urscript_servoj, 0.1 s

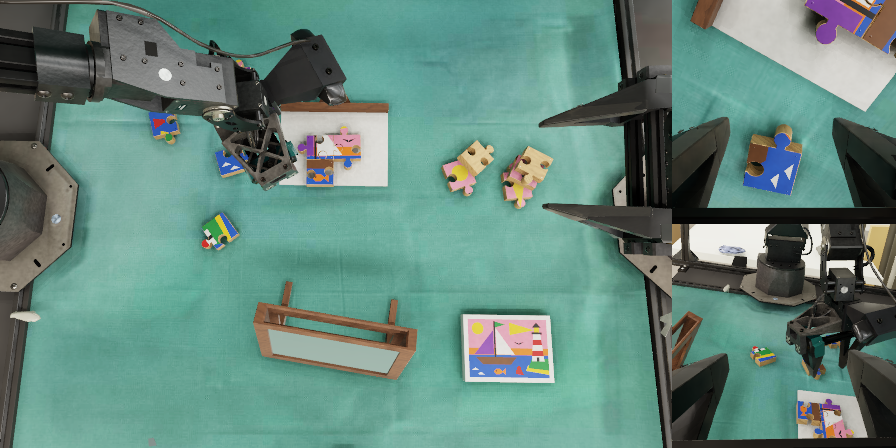R joints 1 -53 71 0 -15 -10, -3 -177 269, -2 100 -5, 99 3 16, 65. L joints 13 9 27 8 49 -22, 99 110 48, 12 -6 -99, -87 -49 -8, 55. Camera -133 8 664, 19 1 -98, 1 -100 0
servoj([0.0195, -0.9314, 1.2393, 0.0033, -0.2597, -0.1667]) # right
rq_move(0) # right
servoj([0.2319, 0.1604, 0.4719, 0.1378, 0.8571, -0.3783]) # left
rq_move(37) # left

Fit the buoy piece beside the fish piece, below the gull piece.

servoj([0.2890, 0.1154, 0.5303, 0.0579, 0.8422, -0.1090]) # left
rq_move(36) # left
